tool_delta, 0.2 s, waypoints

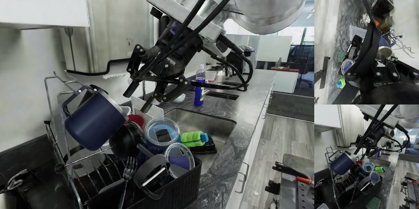R -40 121 354, -60 79 -13, -74 -48 47, 46. Camera 586, 0 35 94, 100 0 0

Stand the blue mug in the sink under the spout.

R499497500501500500500
